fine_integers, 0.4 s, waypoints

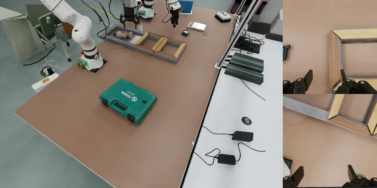R 233 -236 289, 0 0 -100, 92 39 0, 90. L 474 179 194, 30 1 -95, 1 -100 0, 60. Camera 876 -1126 869, -31 51 -80, 86 51 -1
23260,-23628,28881,17402,26137,-63,9000,47445,17875,19438,-31013,-137,-4731,6034

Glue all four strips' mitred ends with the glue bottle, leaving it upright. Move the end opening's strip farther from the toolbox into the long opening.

14960,-16567,23537,10952,29494,-20,9000,48015,16054,13072,-31039,70,-4880,6065
